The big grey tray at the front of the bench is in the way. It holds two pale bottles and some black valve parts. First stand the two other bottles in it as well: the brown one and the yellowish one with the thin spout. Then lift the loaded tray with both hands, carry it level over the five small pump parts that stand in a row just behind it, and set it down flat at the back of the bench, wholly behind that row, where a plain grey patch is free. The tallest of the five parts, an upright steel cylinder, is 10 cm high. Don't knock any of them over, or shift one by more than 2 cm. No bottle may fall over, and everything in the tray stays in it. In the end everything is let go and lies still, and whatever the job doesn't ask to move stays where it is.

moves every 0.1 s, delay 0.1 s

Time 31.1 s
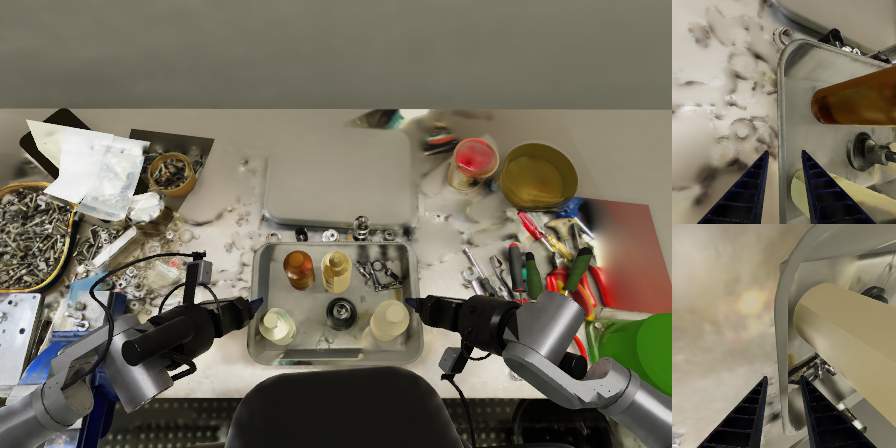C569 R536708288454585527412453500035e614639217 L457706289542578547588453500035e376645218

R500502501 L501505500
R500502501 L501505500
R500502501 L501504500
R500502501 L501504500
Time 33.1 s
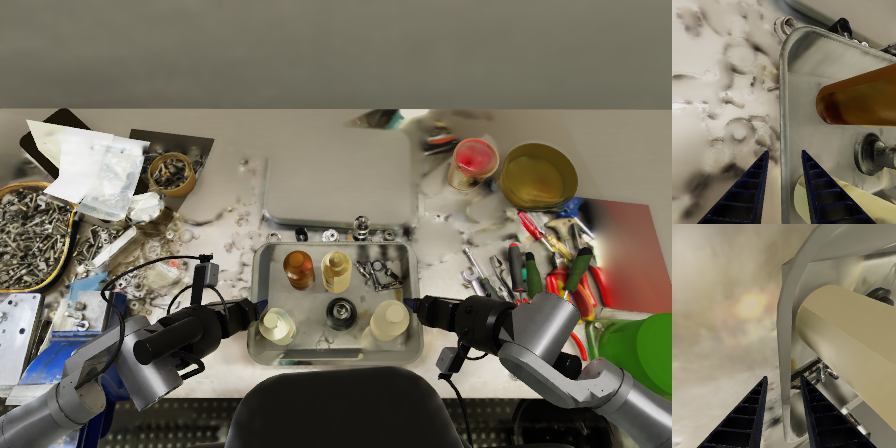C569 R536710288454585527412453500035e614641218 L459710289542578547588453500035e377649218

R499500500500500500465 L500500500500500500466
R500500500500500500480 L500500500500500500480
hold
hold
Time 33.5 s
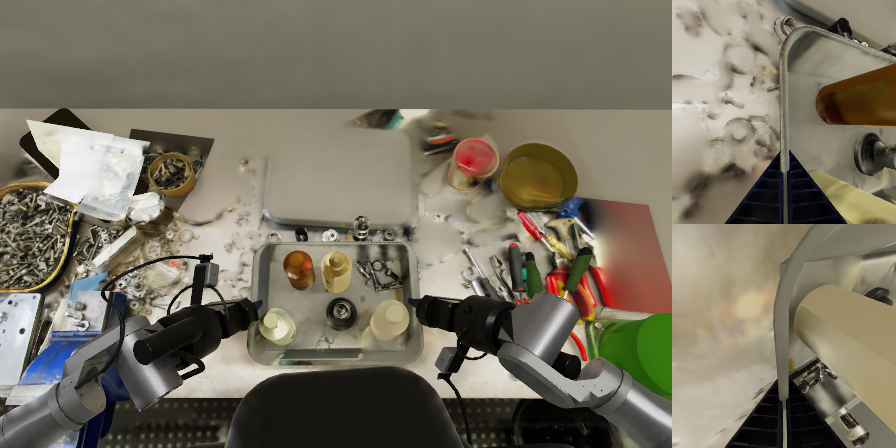C569 R535710288454585527412453500005e614641218 L459710289542578547588453500006e377648218

hold
R501494499 L500494500
R501488499 L500488500
R500483502 L499483502
R500481506 L498481505
R500482505 L499481504
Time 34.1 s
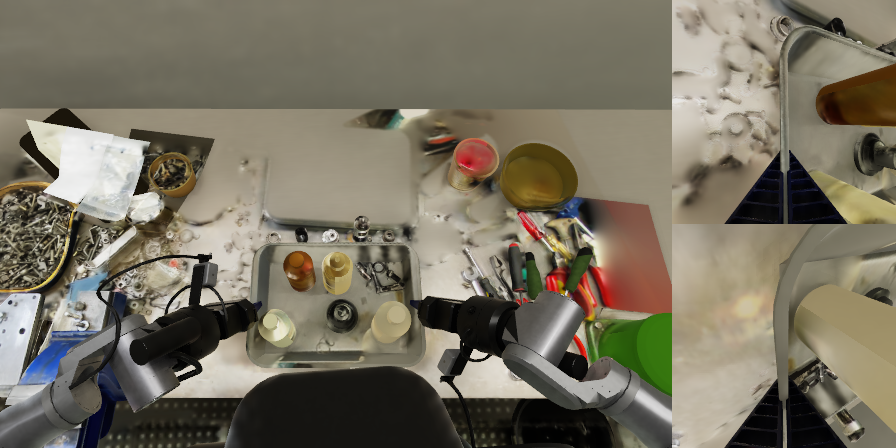C569 R536706287454585525412453501005e615638218 L459706288542579545588453501006e376646219

R500482504 L499481504
R500481504 L499481504
R500481505 L499481504
R500487505 L499486505
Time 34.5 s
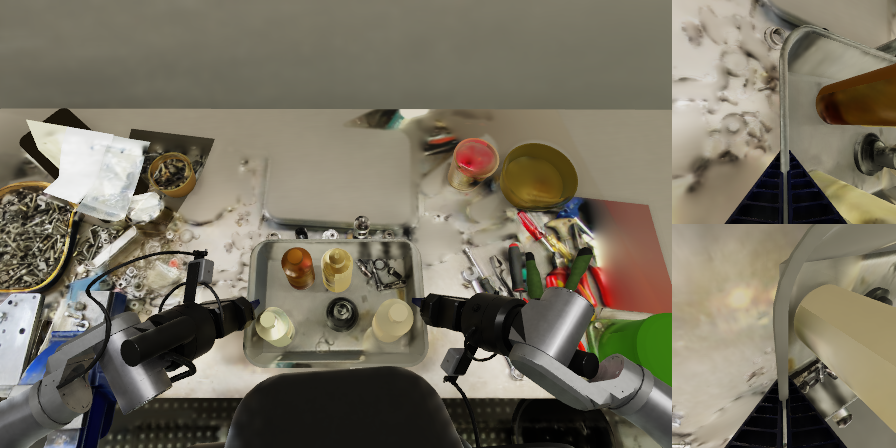C569 R536700287454585525412453501005e616634219 L459700288542579545588453501006e375643220

R500487505 L499486505
R500484505 L499484505
R500482507 L499481507
R500482507 L499481506
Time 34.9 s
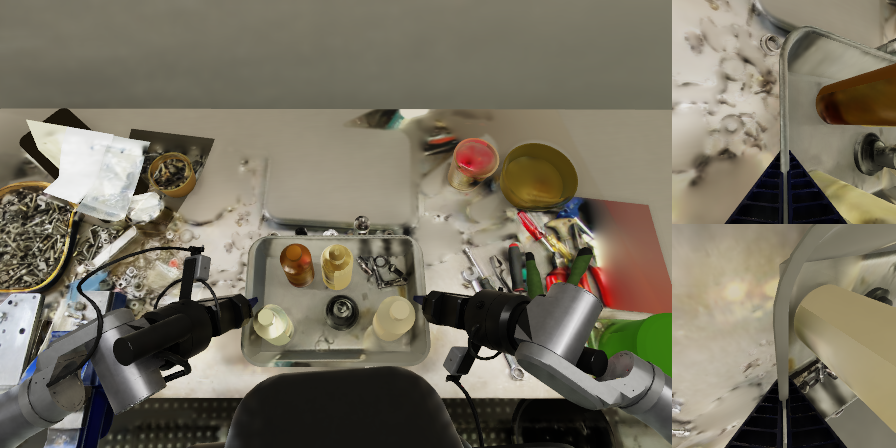C569 R536695287454585525412453501005e617631220 L459695288542579545588453501006e374640222

R500482507 L499481506
R501481507 L500481506
R501481507 L500481506
R500482506 L499481506
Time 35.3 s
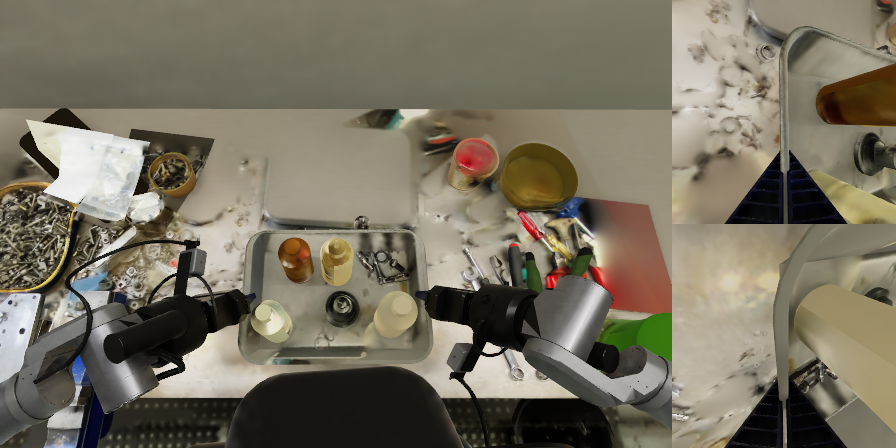C569 R536689288454585525412453501005e617628222 L459689289542579545588453501006e374637224

R500487505 L499486505
R500488510 L499488509
R500488513 L499487512
R500486516 L499485516
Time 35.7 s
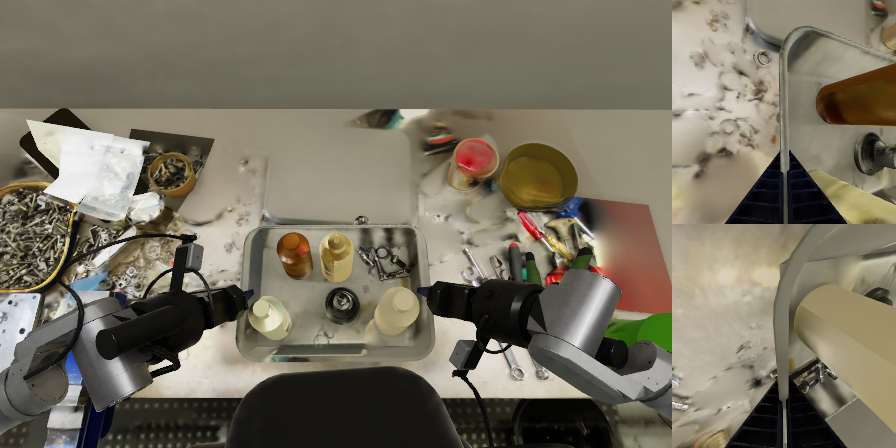C569 R535685290454585525412453500005e617625224 L459685291542579545588453501006e374634227

R501486515 L500485515
R501486515 L500485515
R501486515 L500485515
R500488514 L500487513
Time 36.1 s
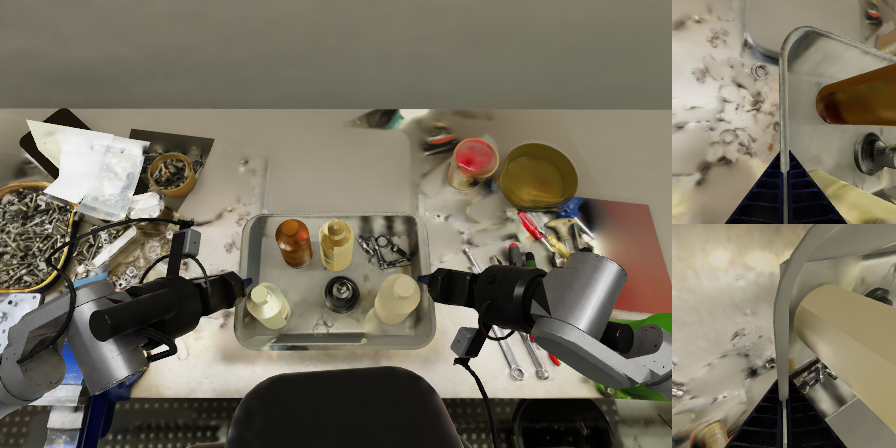C569 R535681294454585525412453500005e617623227 L458681295542579545588453500006e374633230

R500492509 L499491509
R500495505 L499495505
R501496504 L500496504
R501496504 L500496504
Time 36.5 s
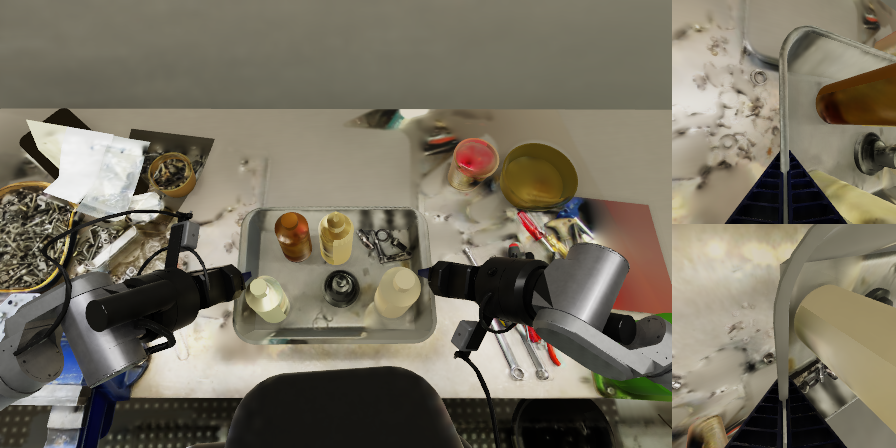C569 R535680296454585525412453500005e617621229 L458680296542579545588453500006e374633231

R500497504 L499496504
R500497504 L499496504
R500497504 L499496504
R500497504 L499496504
R500497504 L499496504
R500497504 L499496504
R500497504 L499496504
R500497504 L499496504
R500496504 L499496504
R500496510 L500495510
R500496516 L500495516
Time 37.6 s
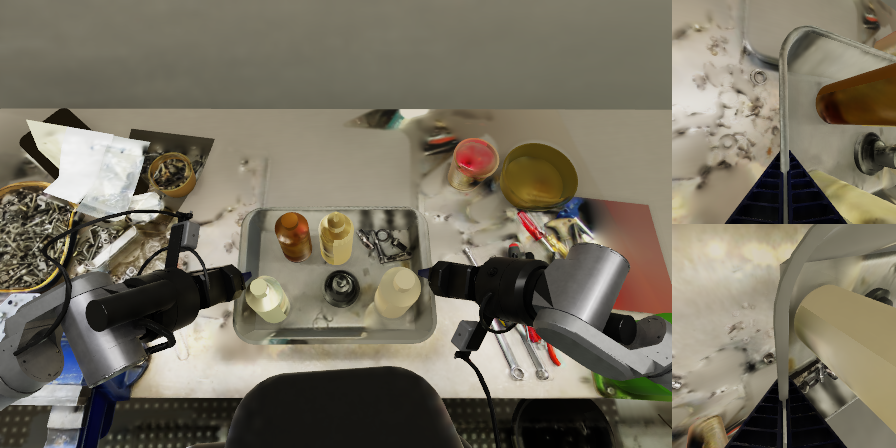C569 R535680296455585525412453500005e617621230 L458680297542579545588453500006e375633232

R501495520 L500495519
R500495519 L499495519
R500495519 L499495519
R500495519 L500495519
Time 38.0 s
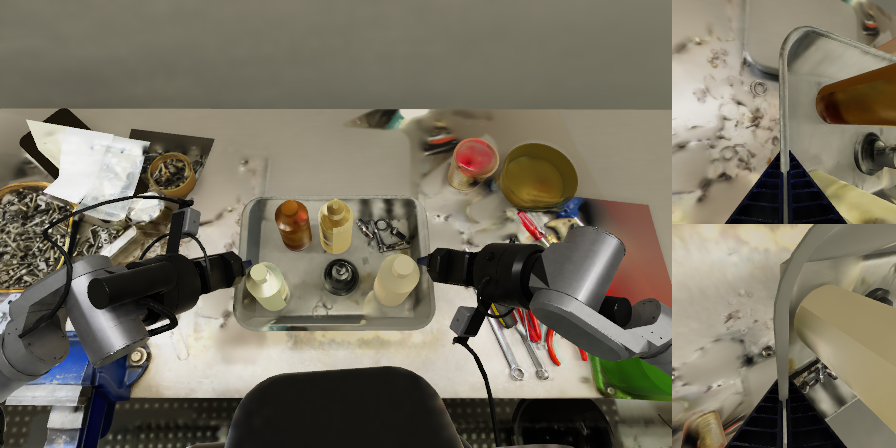C569 R535679302455585526412453500005e616621235 L458679303542579545588453500006e376634236

R501495519 L500495519
R500495519 L499494519
R500495514 L499495514
R500495515 L499495514
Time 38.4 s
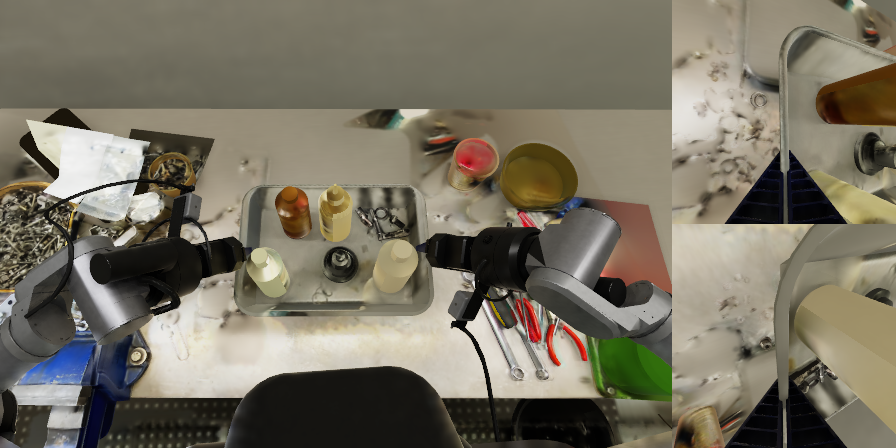C569 R535679308455585526412453500005e614624239 L458679308542579545588453500006e378635239

R500496517 L500495516
R500495519 L500494519
R500495519 L500494519
R500494519 L499494519
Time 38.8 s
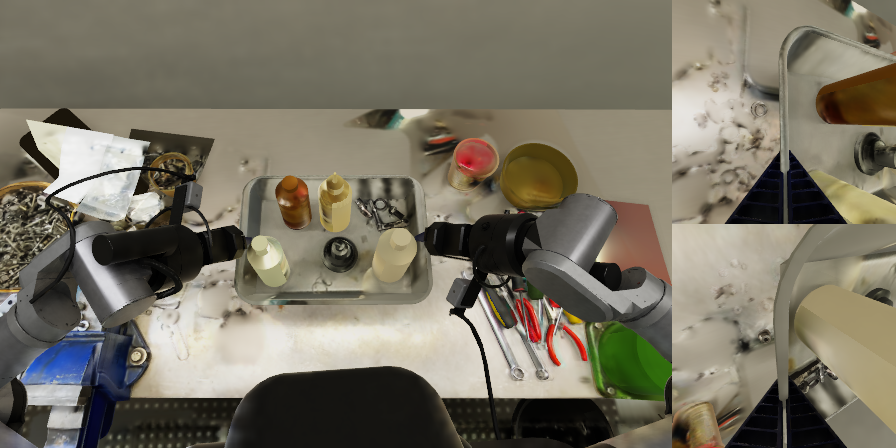C569 R535679313455585525412453500005e613626243 L458679314542579545588453500006e380636243

R500494519 L500494519
R500494519 L500494519
R500495519 L499494519
R500495514 L499494514
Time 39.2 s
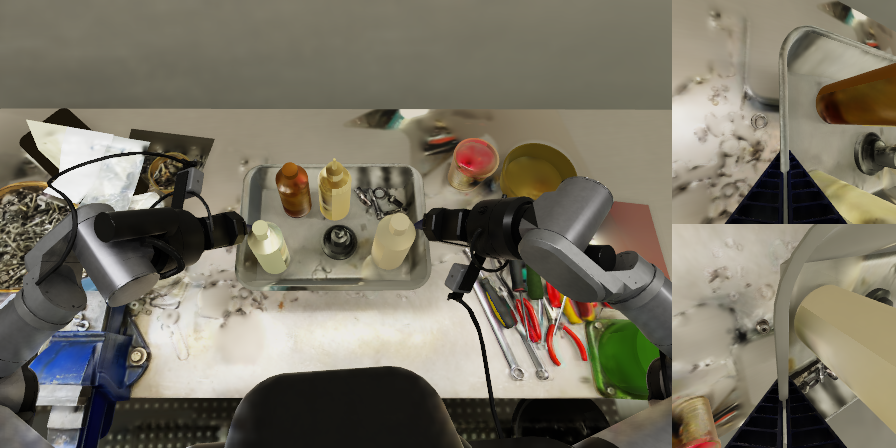C569 R535678319455585525412453500005e610628248 L458679320542579545588453500006e383637246

R500495514 L500494514
R500495517 L500494517
R500494520 L500494519
R500494519 L500494519
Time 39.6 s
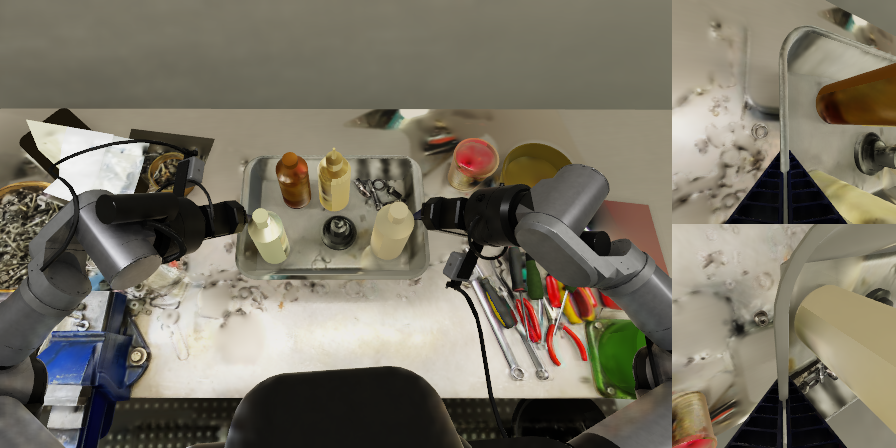C569 R535678324455585525412453500005e608630251 L458678325542579545588453500006e385637249

R500494519e495495511 L500494519
R500494519e495494511 L499494519
R500494519 L499493519
R500494519 L499493519
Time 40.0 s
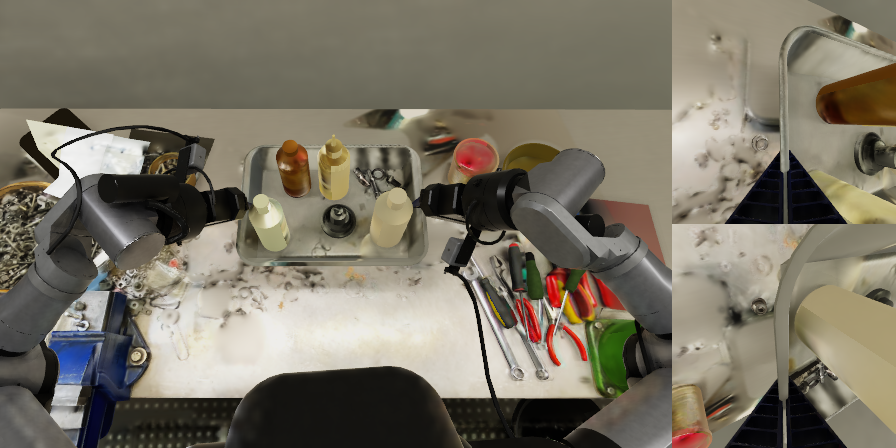C569 R534678330455585525412453500005e606630255 L457678331542579545588453500006e387638253

R500494514 L500494514
R500494514 L500494514
R500495517 L500494517
R500494519e494494511 L499493519
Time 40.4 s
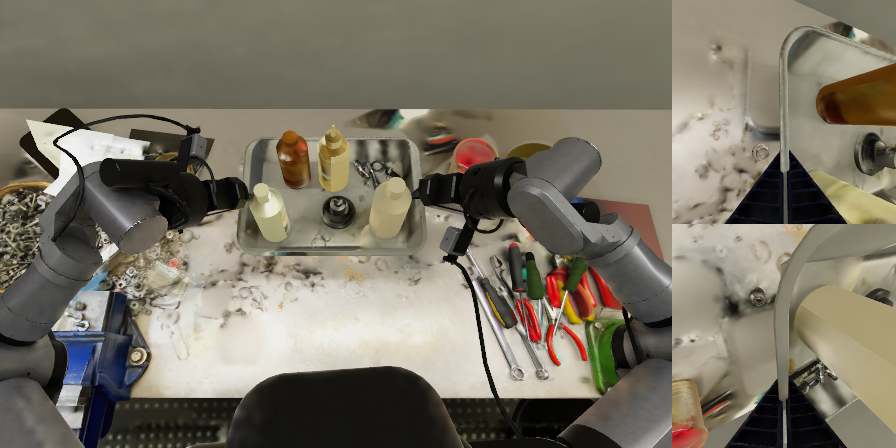C569 R534678335455585525412453500005e603630259 L457678336542579545588453500006e390638256

R500494519e494492511 L500493519
R501493519 L500493519
R500493520 L499493519
R500494519 L499493519
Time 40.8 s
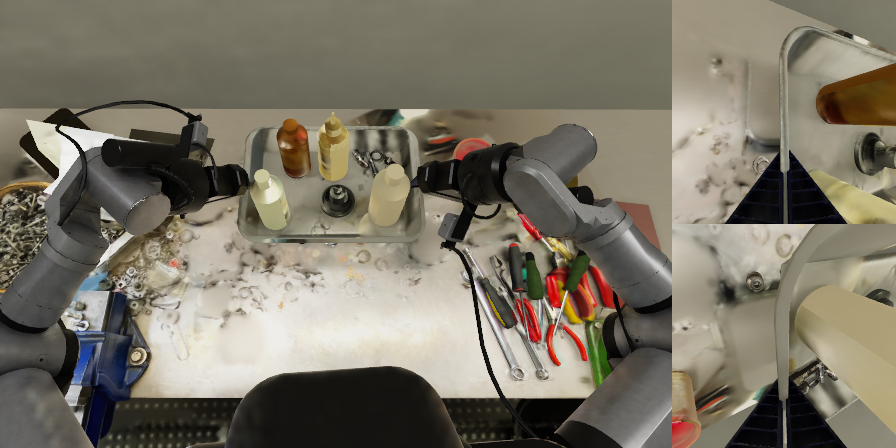C569 R534678341455586525412453500005e600629263 L457679342542579545588453500006e393637259

R500494519 L500493519
R500493514 L500493514
R500493514 L500493514
R500494517e494492509 L500493516
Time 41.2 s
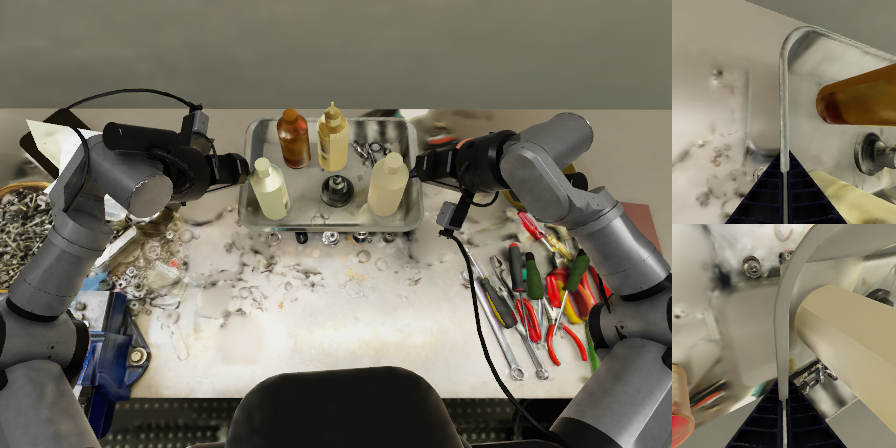C569 R534679345455586525412453500005e597629266 L457679346541579545589453500006e397637262

R500493519e492491510 L499493519
R500493519 L500493519
R500493519 L500493519
R500493519 L500493519
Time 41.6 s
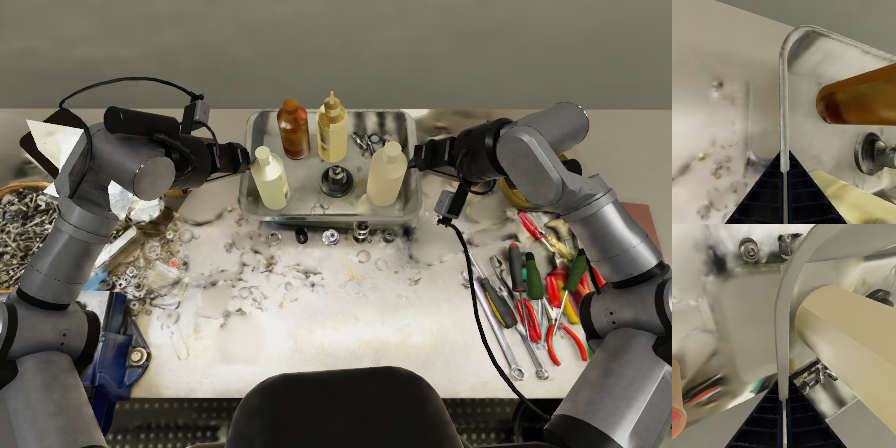C569 R534679351455586525412453500005e593628270 L457679352541579545589454500006e401636265

R500492520 L500492519
R500492520 L500492519
R501492515 L500492515
R501497512 L500497512
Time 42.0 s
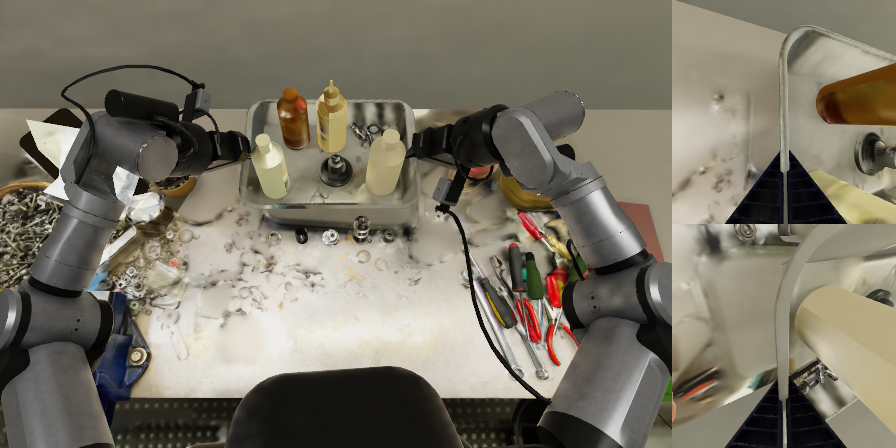C569 R534679357455586525412453500005e589628274 L457679358541579545589454500006e405635269

R500502512e495495505 L500502512
R500505514e494496506 L499504514
R501503515 L500503515
R500504515 L500503514
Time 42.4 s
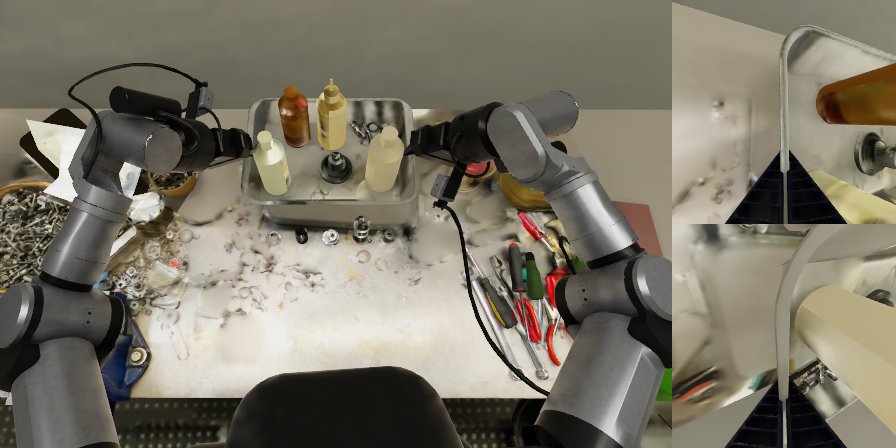C569 R534683360455586525412453500005e586628276 L457683361541579545589454500006e408635270

R500504514 L500504514
R500504514 L500503514
R500500512502502500496 L500500512
R500502509 L499501509
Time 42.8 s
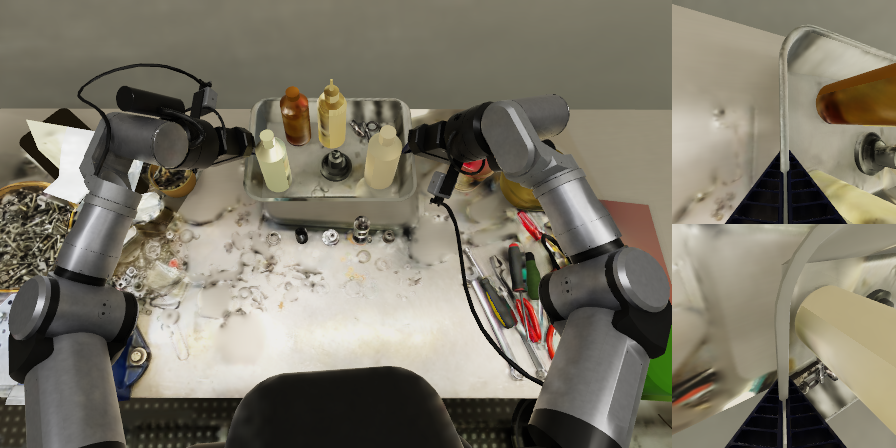C569 R534687363455586525411454501005e582630277 L456687364541579545589454500006e412636272

R500504508 L500504507
R500508506 L500508506
R500509506 L500509505
R500509506 L499509506
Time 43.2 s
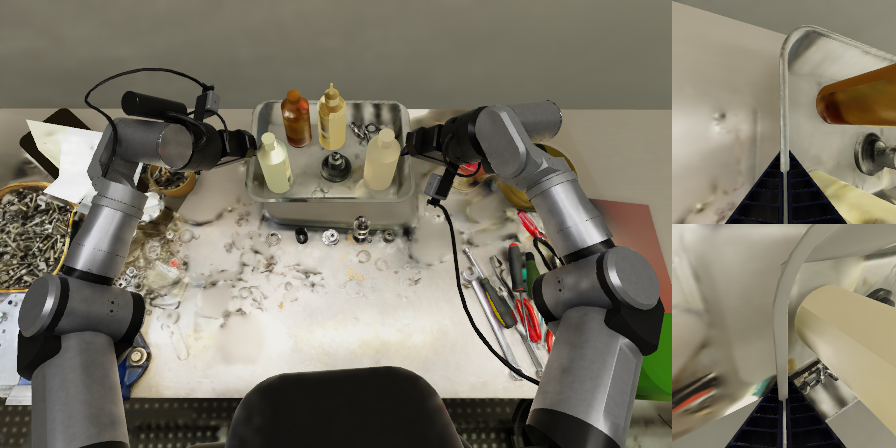C569 R534692364456586526411454501005e581632278 L457692366541579545589454500006e414637272

R500509507 L499508506
R500508507 L500508506
R500508506 L500508506
R500504506 L500504505
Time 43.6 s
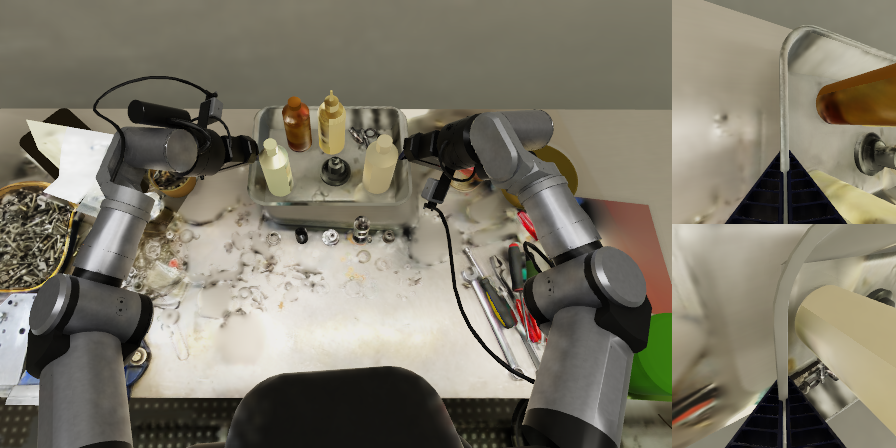C569 R534698365456586526411454501005e579634278 L457698366541579545589454500006e416639272

R500504505 L499504504
R500504506 L499504505
R500505505 L500505504
R500503505 L500503504
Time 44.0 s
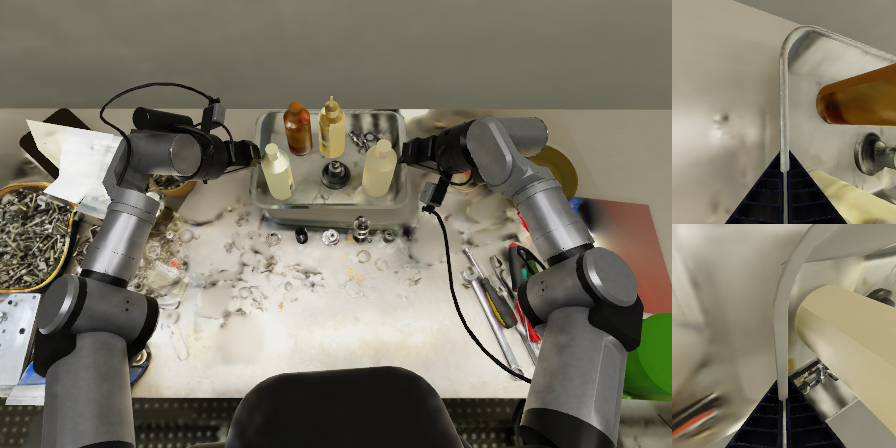C569 R533702365456586526411454501005e578636278 L456702366541579545589454500006e417640272

R500502505 L500502505
R500502505 L500502505
R500501505 L499501505
R500500505 L499500505
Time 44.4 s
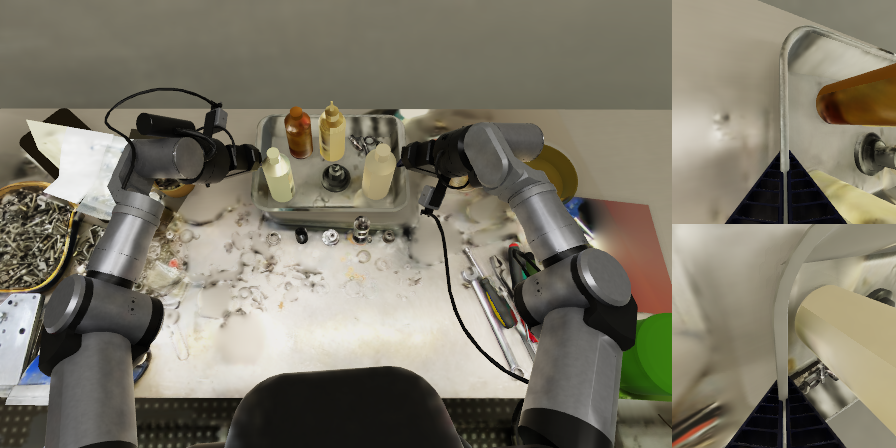C569 R534705365456586526411454501005e577637278 L456705366541579545589454500006e418642272

R500500505 L499500504
R500499505 L499499504
R500498505 L499498505
R500498506 L500498505
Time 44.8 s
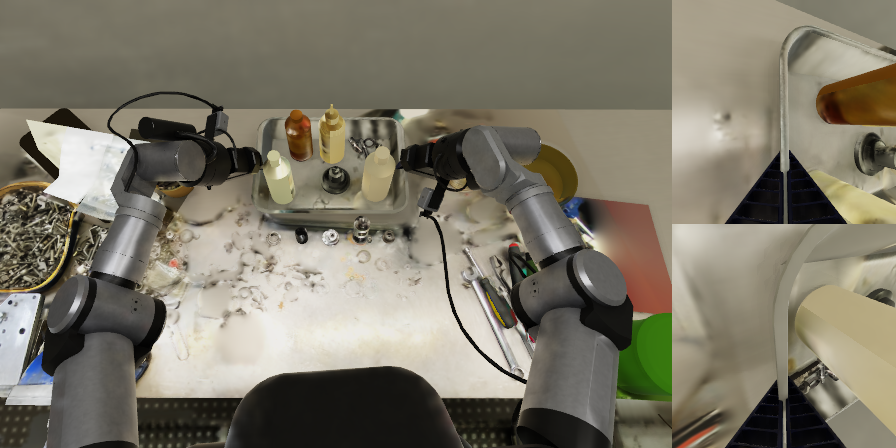C569 R534707365456586526411454501005e576638278 L456707366541579545589454500006e419642272

R500498506 L499497505
R500497506 L499497505
R500496505 L500497505
R500497505 L500497505
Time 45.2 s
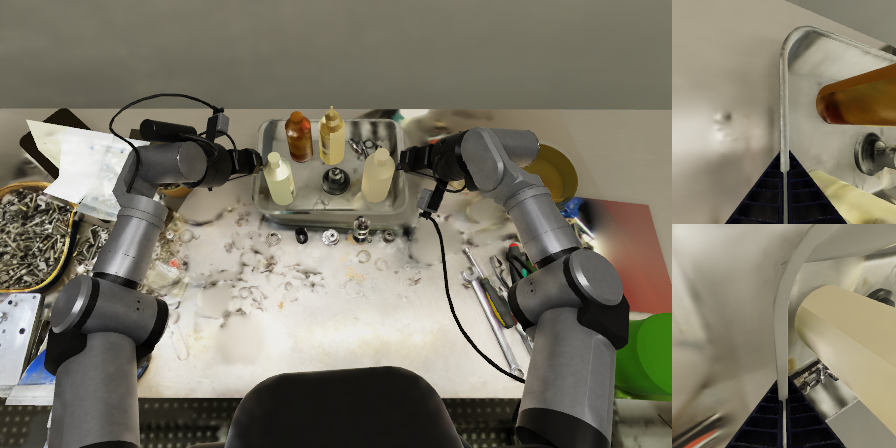C569 R534709365456586526411454501005e575639278 L456709366541579545589454500006e420643272

R500497505 L499497505
R499497506 L499497505
R500497506 L499497505
R500497506 L500497505
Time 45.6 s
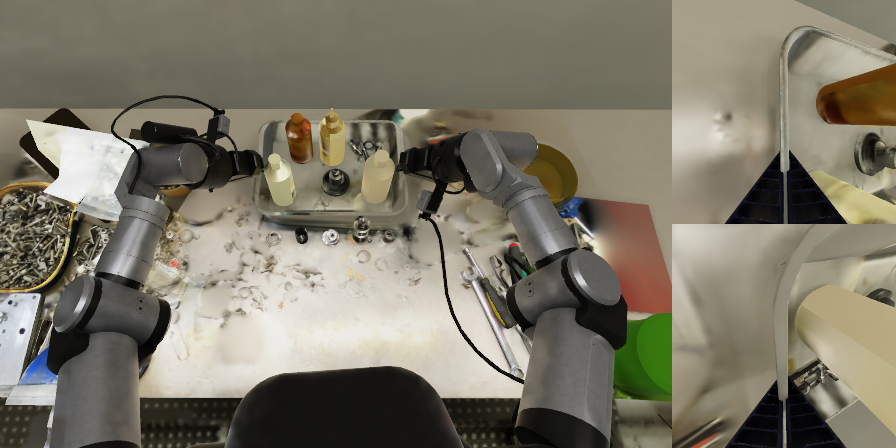C569 R534710365456586526411454501005e575639278 L456710366541579545589454500005e420643272

R500497505 L500497504
R500498504 L500497504
R500499503 L500498504
R500499503 L499498504
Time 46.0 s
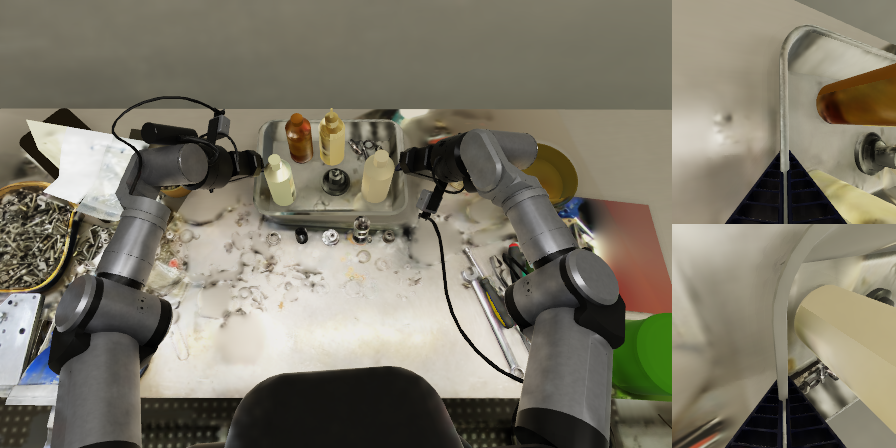C569 R534710366455586526411454501005e575639278 L456710367542579546589454500005e421643273

R500499503 L499497503
R500499503 L499497503
R500499503 L499497503
R500499502 L499497503
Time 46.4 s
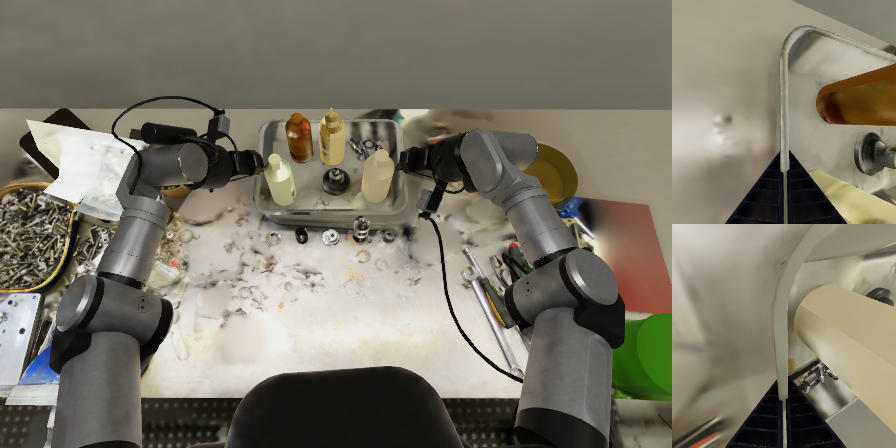C569 R534710366455585527412453501005e575639278 L456710367542579546588453500006e421643273

R500499502 L500498503
R500499502 L500498502
L500498502
L500498501
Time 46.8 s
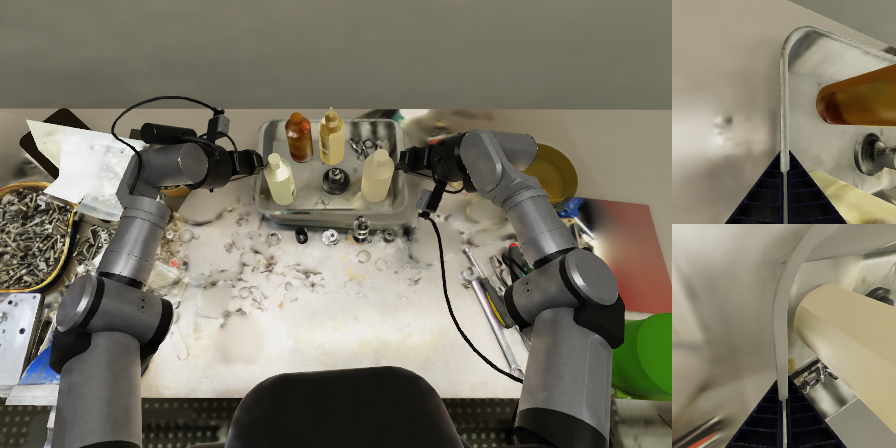C569 R533710366455585527412453501005e575639278 L456710367542578546588453500006e421643273

L500498501
L500498501
L500498501
L500498501
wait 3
R500499500500500500533 L500499501500501500533
R500498500500500500533 L500498501500501500533
R501494498499499500524 L498498497499500501524
R502490497499499500505 L495497494498500501505
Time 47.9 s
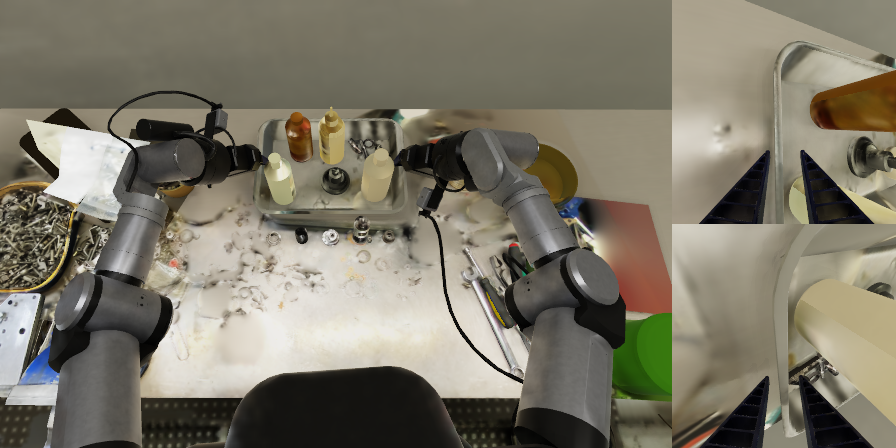C569 R534709367455585527411453501036e575639278 L456708368542577548588452500037e420642273

R504486499 L494491497
R504487498 L495490498
R503487498 L495489498
R503487498 L495489498
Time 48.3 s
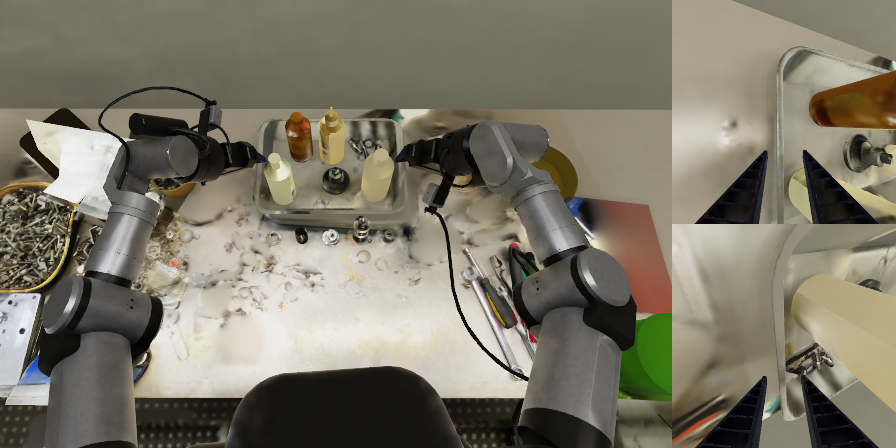C569 R537703367456585528411454501037e577636278 L454702368542578547588453500037e417640272

R503487498 L495490498
R503486498 L495489498
R501492498 L497494498
R500492498 L498494498
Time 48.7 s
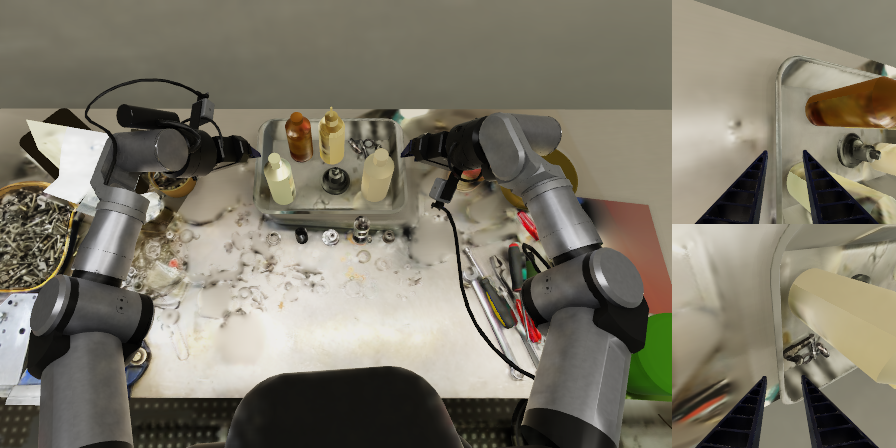C569 R538698367455585528411453501037e579634278 L452697368542578548588453500037e415639272

R500489497 L498491497
R501485498 L497488498
R501486498 L497488498
R501487498 L497489498
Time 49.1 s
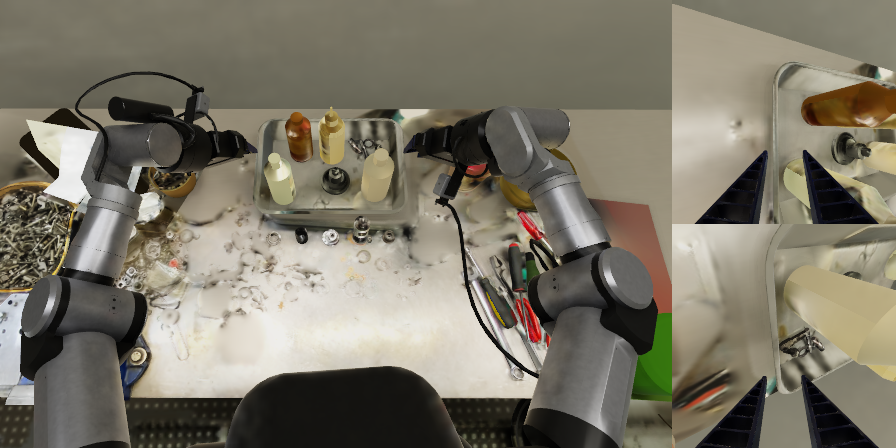C569 R540693367455585528411453501037e580632278 L451692368542578547588453500037e414637272

R500492498 L499494499
R498498498
R498501498 L500504497
R498501498 L500505497
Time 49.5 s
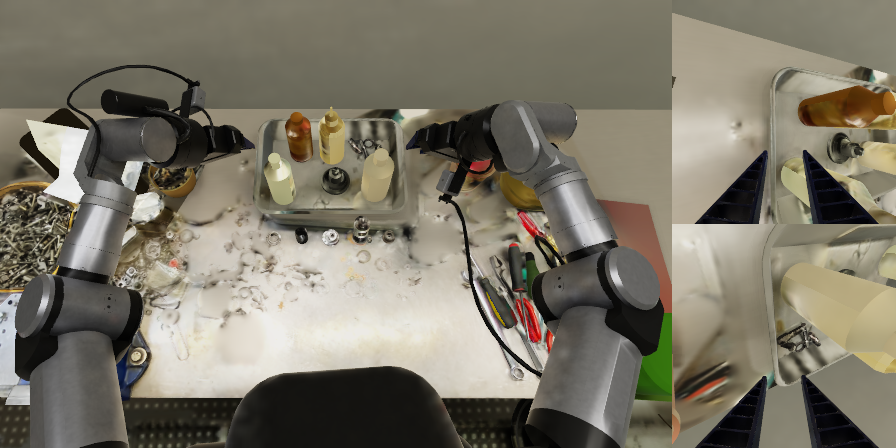C569 R540691367455585528412453501037e581631278 L450690368542577548588453500037e413636272

R498501498 L500505497
R498502497 L500503498
R498501498 L501502499
hold
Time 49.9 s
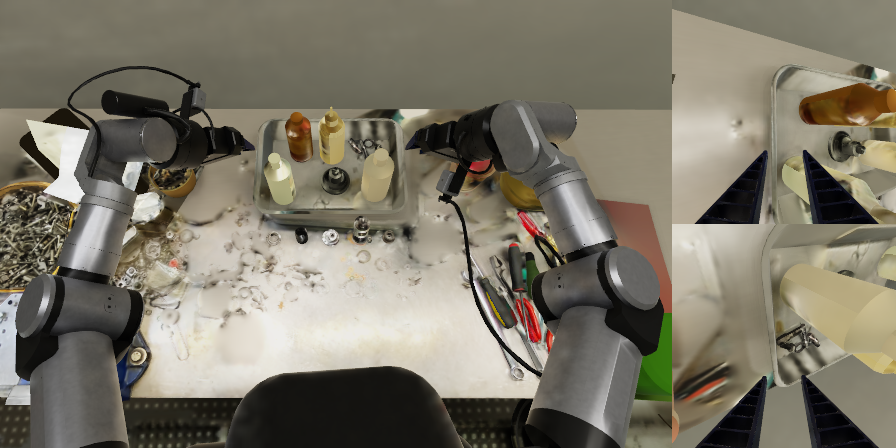C569 R540691367455585527412453501037e581631278 L450691368542578547588453500037e413636272

hold
hold
hold
hold
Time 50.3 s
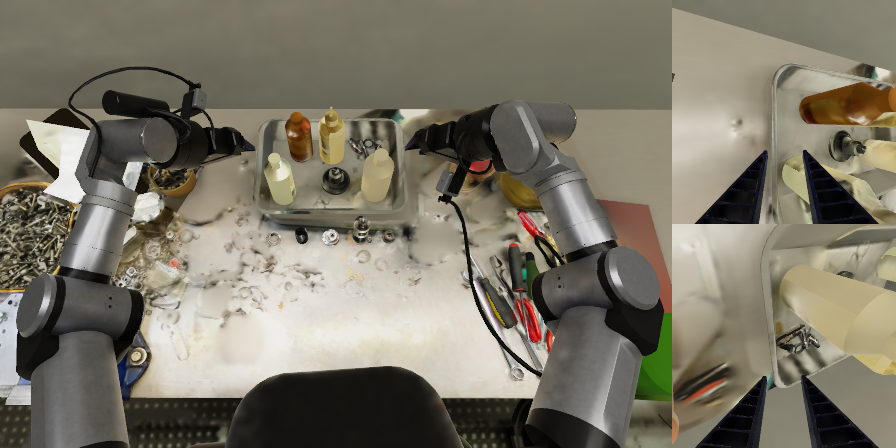C569 R540691366455585527412453501037e581631278 L450691368542578547588453500037e414636273

hold
hold
hold
hold
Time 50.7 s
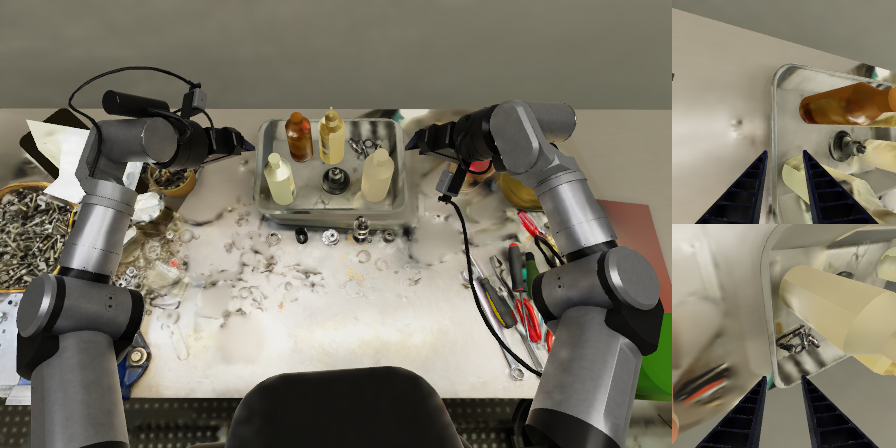C569 R539691366455585527412453501037e581631278 L450691368542578547588453500037e414636273

hold
hold
hold
hold
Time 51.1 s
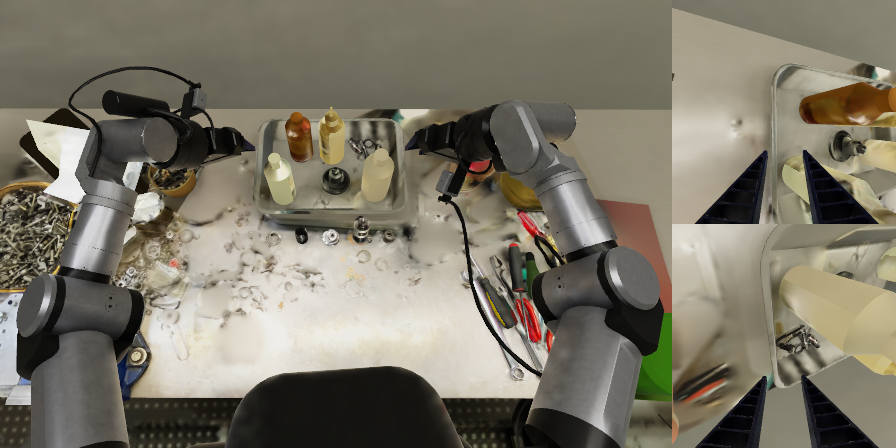C569 R539691366455585527412453501037e581631278 L450691368542578547588453500037e414636273

done
